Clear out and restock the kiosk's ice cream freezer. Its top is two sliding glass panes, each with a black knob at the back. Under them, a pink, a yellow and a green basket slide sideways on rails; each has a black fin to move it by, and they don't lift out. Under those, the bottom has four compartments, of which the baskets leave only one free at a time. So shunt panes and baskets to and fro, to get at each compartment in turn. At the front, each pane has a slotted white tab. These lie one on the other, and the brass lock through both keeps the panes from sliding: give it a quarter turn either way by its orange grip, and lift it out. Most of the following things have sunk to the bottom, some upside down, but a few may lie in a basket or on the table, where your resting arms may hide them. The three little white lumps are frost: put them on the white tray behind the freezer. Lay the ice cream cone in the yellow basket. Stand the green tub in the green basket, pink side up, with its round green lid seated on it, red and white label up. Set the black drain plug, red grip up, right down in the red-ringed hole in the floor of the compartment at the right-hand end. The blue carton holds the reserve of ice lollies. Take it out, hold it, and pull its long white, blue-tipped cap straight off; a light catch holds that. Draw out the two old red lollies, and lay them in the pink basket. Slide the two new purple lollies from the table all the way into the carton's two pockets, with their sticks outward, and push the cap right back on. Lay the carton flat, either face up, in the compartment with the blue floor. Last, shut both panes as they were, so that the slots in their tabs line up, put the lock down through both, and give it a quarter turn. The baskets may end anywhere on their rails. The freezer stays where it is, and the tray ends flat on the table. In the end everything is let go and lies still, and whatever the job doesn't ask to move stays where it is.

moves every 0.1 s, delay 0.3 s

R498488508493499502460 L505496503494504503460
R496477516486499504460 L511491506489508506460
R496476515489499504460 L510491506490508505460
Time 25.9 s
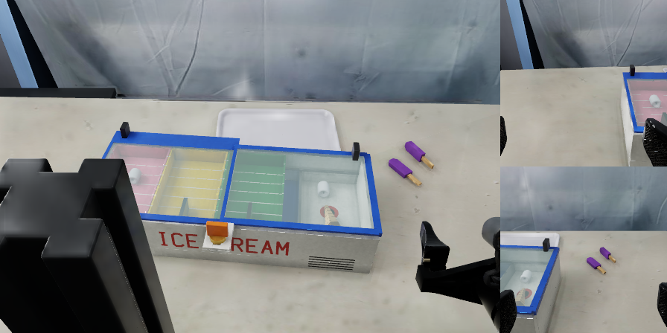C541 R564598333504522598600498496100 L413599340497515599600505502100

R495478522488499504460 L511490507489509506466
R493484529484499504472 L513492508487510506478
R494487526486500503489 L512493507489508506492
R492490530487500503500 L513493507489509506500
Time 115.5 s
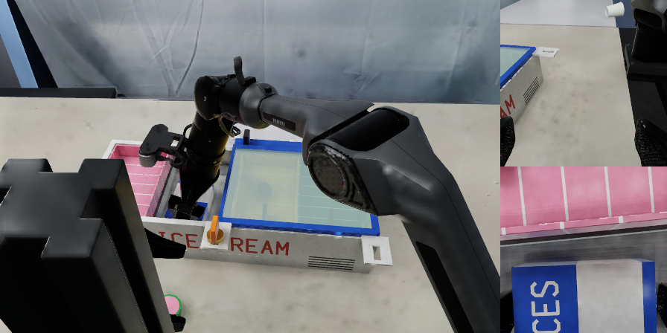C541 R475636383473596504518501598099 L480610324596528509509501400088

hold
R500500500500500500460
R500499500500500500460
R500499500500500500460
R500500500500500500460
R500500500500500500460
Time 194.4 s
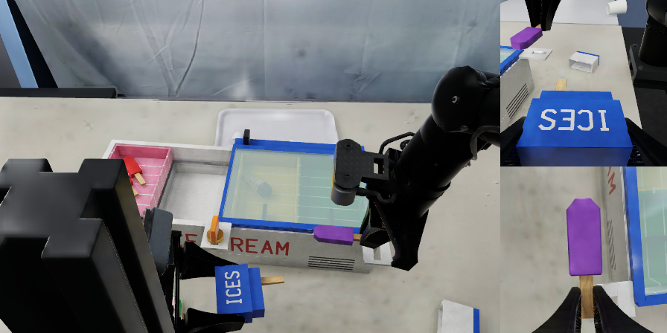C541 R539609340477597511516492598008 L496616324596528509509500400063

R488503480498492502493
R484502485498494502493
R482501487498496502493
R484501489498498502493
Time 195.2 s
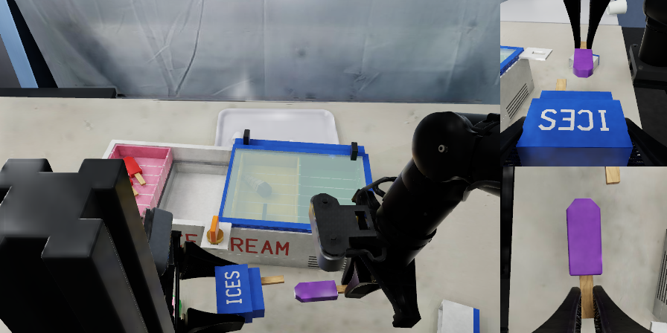C541 R532613325476597504495494600008 L496616324596528509509500400063

R490501494
R492501496
R495500498
R498500499
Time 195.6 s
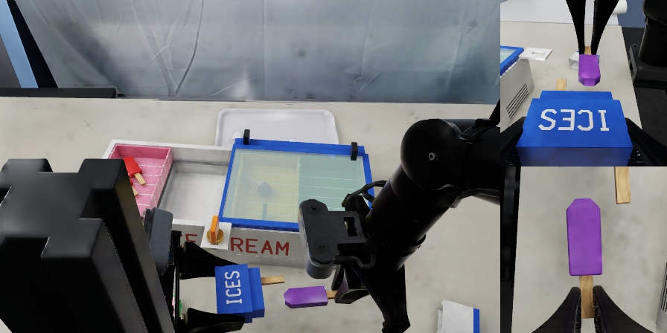C541 R528613324475597504493494600008 L496616324596528509509500400063

R499501499
hold
hold
hold
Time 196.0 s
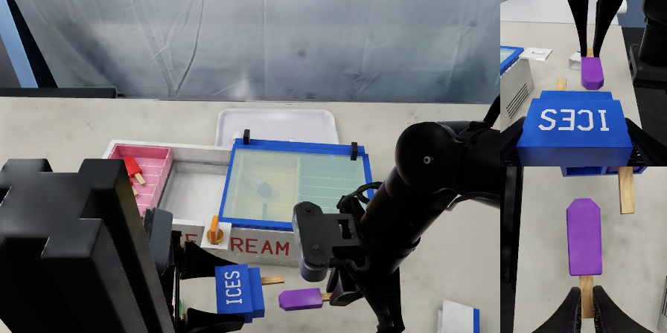C541 R527613323475597504493494600008 L496616324596528509509500400063

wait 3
R497499500
R496499501499500499493
R493499500
R491498501
R492497502
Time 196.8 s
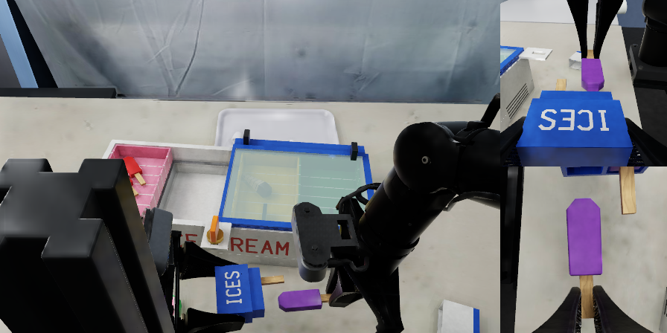C541 R527614323475597503493495600008 L496616324596528509509500400063

R492497503
R491497503
R491497503
R492497504
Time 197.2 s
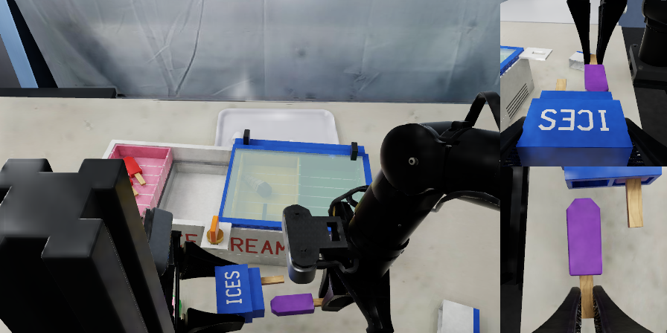C541 R525614322476597501494498600008 L496616324596528509509500400063

R492497504
R491496504
R488496503503499502493
R486495503502499502493 L500498500
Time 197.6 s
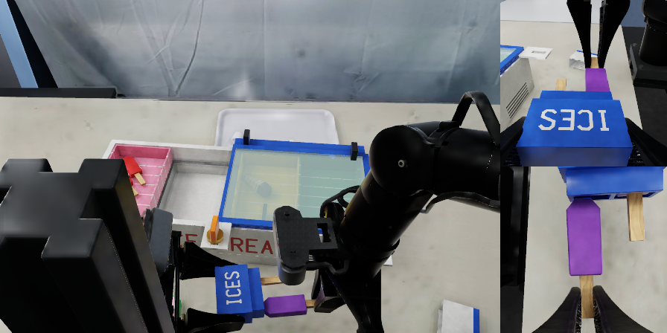C541 R523614321477597501494498600008 L496617324595529509509500400063

R485495504502499503493 L501497501
R483494504502500503493 L502496501
R482493504503500504493 L503495501
R500500500500500500493 L503494501
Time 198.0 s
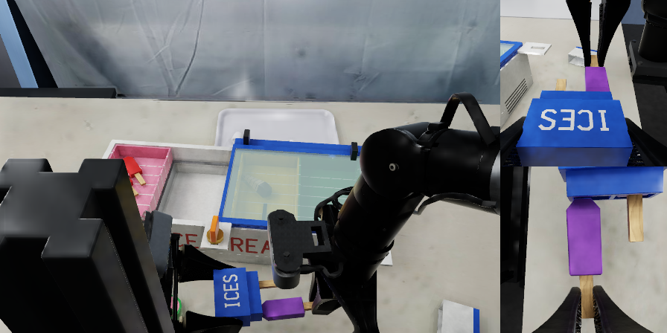C541 R522615321479598500493498600008 L496618324595530509509499400063

R500500500 L503493502501501497490
R498499501 L504493503501501497490
R498499500 L503493502
R497499500 L503494501
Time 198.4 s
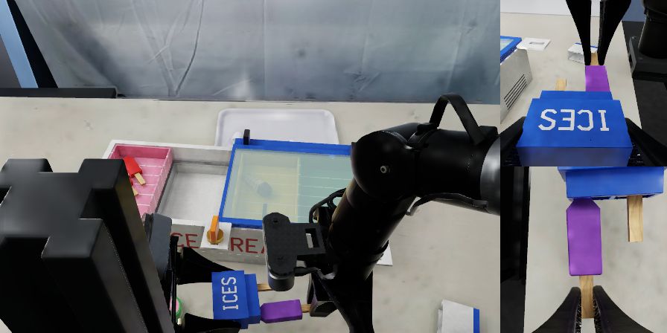C541 R521615321481598500493499600008 L495618324595531509509499400063

R497498500 L503495501
R500497502 L502496501
R503497504502500504493 L502496501
R504497504502499505493 L501497501
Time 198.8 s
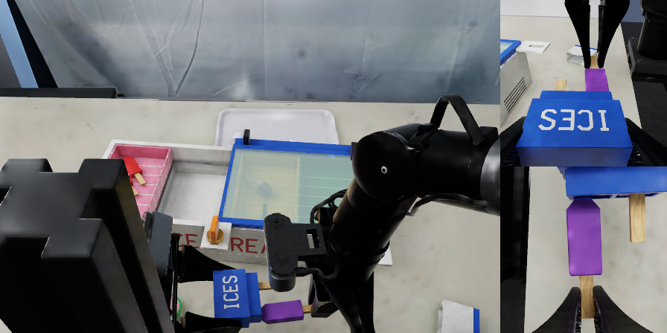C541 R522616321481598499493499600008 L496618324595530508508500400063

R505496504502499506493
R507496505503499505493 L496510498499499504490
R509497505503499504493 L495512498499499505490
R507498504503500503493 L495511498499499505490
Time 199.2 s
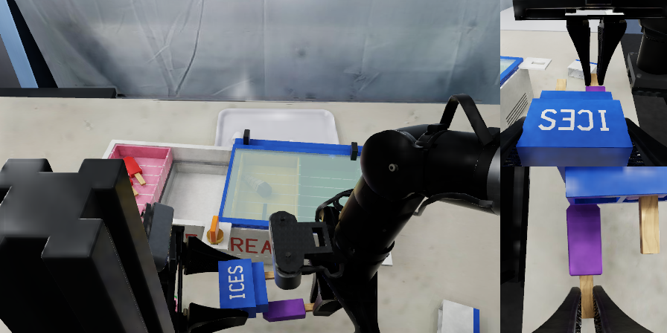C541 R522616321478597500493499600008 L498614325597524508508500400063

R504498503 L495510499499499504490
R502498502 L496507499499499503490
R502498502 L498503499
R502498501 L500502500
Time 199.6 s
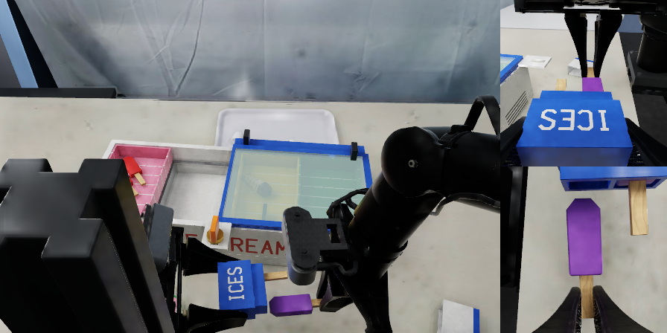C541 R524615322474596501493497600008 L497615324596526508508500400063

R502498501
R502498501
hold
hold
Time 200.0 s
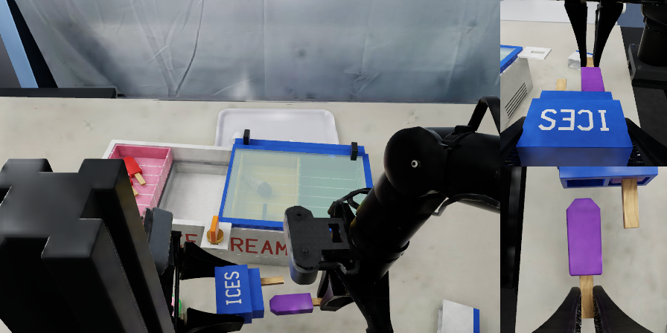C541 R525615323473596502493496600008 L496616324596528508509499400063

hold
hold
R500498500498500499493
R500495500496500498493
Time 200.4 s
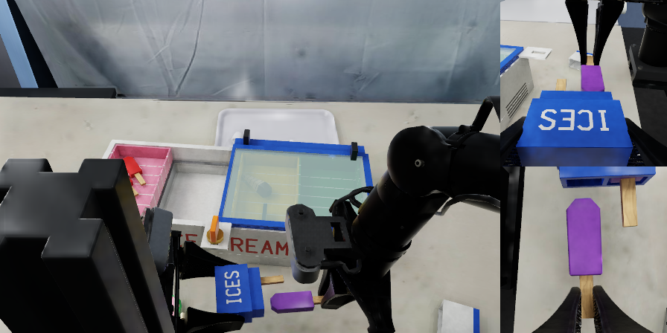C541 R525615323473596503493495600008 L496616324596528508509499400063

R496495500497500498493
R493497500497500499493
R493499500
R493500499
R491499498
R491499499
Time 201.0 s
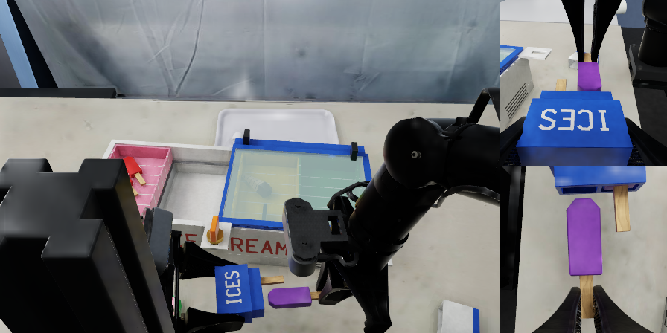C541 R524613324473596501494497600008 L496616324596528508509499400063

R490499499
R490500500
R491499500
R490499501
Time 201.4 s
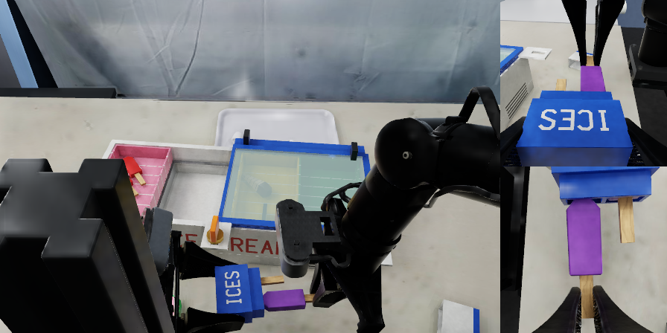C541 R522613323473596500493498600008 L496616324596528508509499400063

R489499500
R490499500
R490500500
R489500500
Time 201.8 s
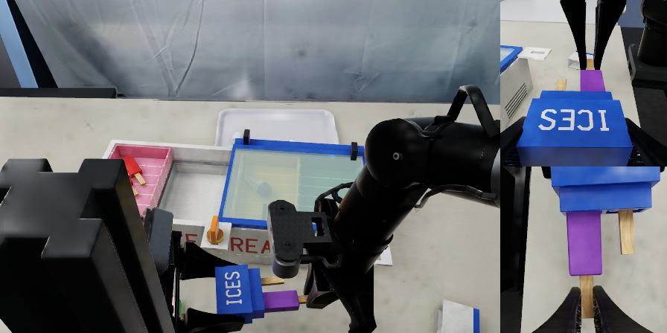C541 R520613322474596500494499600008 L496616324596528508509499400063

R490499501
R490499501
R489500501
R490500501
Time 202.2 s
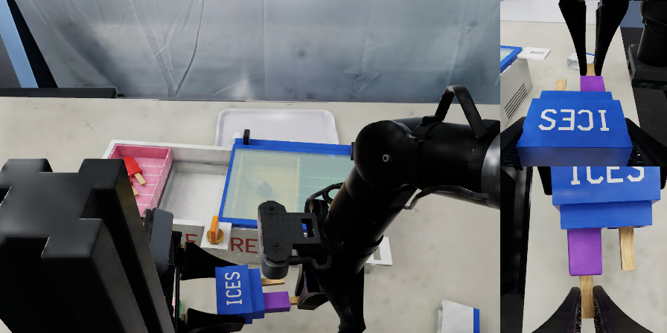C541 R517613322473596499494499600008 L496616324596528508509499400063

R490499501
R489499500
R490500500
R490500501
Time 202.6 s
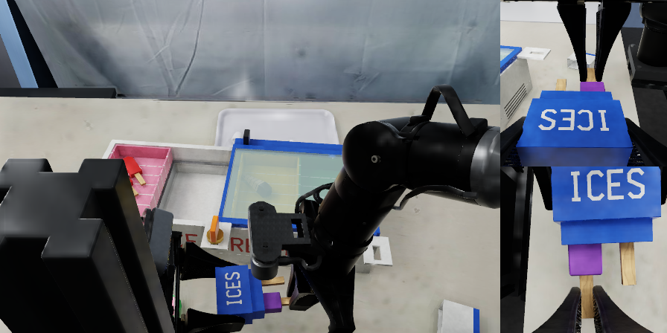C541 R515613322474596499494499600008 L496616324596528508509499400063

R489500501
R490499501
R490499501
R489499500
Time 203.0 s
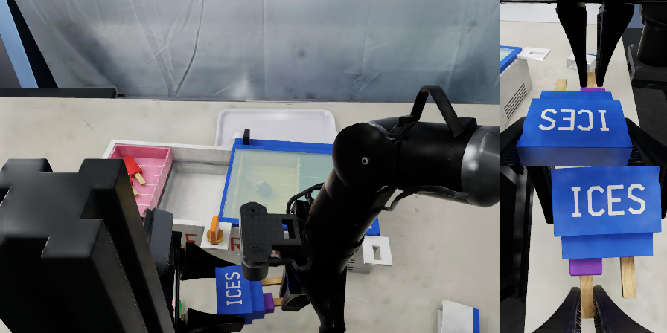C541 R513613321474596499494499600008 L496616324596528508509499400063

R490500501
R492500501
R495500501
R496500501
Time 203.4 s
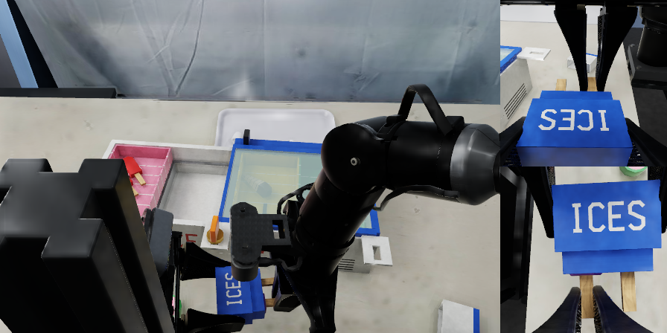C541 R510613321474597499494499600008 L496616324596528508509499400063

R496500501
R496500501
R496499501
R497499501
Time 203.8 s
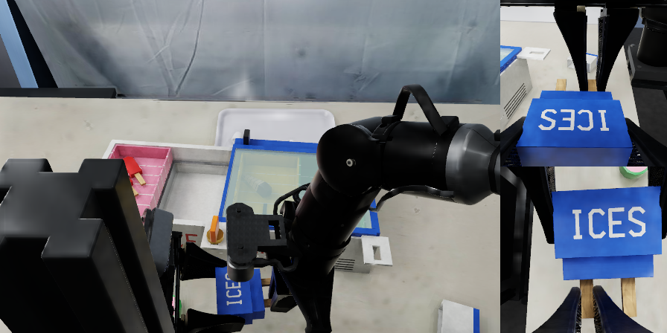C541 R510613321474597499494499600008 L496616324596528508509499400063

R497499501
R497499500
R498499500
R498499500
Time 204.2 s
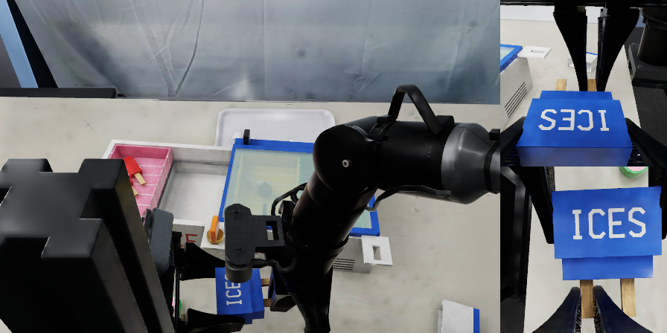C541 R510614321475597500493499600008 L496617324595529508509499400063

R498499500
R498499500
R498499500
R498499500
R498499500
R498499500500500500514
R499499501500500500513
R499499501500500501509
R504502500
R504502499
R503502499
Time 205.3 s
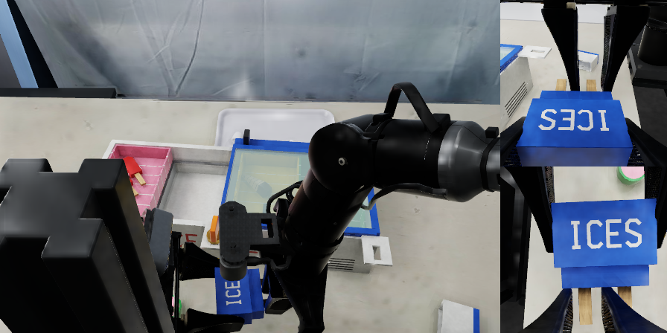C541 R508613322474597500493498600020 L496617324595529508509499400063

R509490499
R516479500
R530481501
R540488502500500498500
R541496502
R544501500499503496540
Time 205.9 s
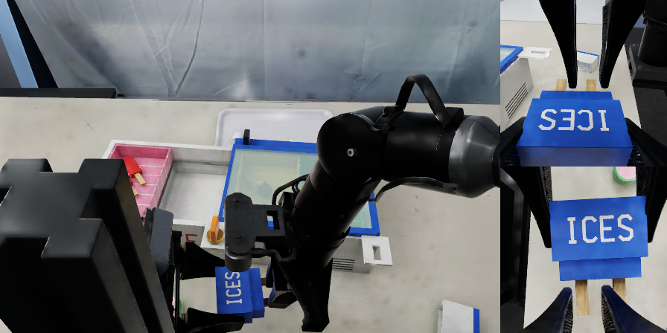C541 R510610322473596500494498600020 L496616324596528508509499400063

R546503499499506496540
R544503499498507496540
R545506499498507495530
R546508499498508494517
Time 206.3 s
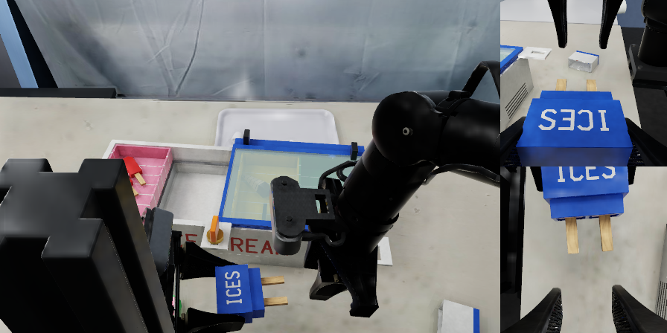C541 R522607325473596503498497600044 L496616324596528508509499400063

R545509499498507494505
R545513499498507494500
R546516498498507494500
R544517497498507495500
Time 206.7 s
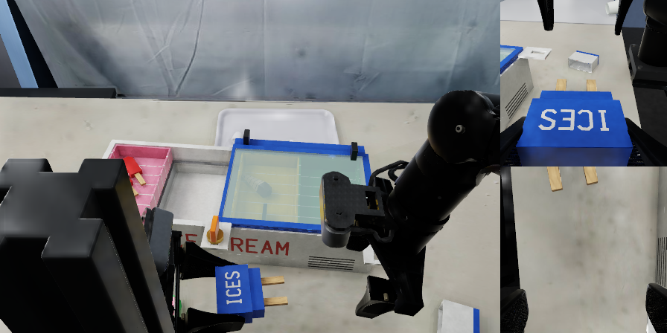C541 R535608326476597505509497600083 L496616324596528508509499400063

R542519498498507495500
R542522499498506495500
R539522499498506494500
R539525500498506494500
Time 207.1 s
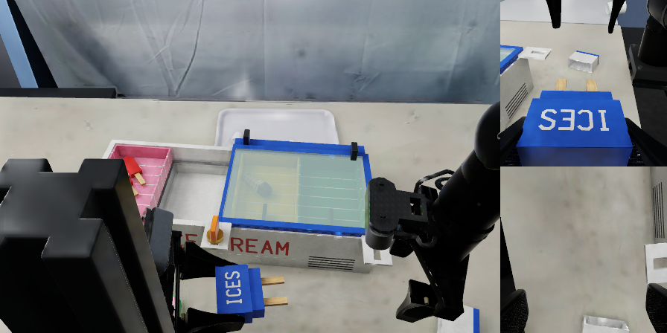C541 R548612326479598506519499598083 L496616324596528508509499400063

R538527499498506495500
R535526498498505496500
R525519497498503497500
R520517496497502497500
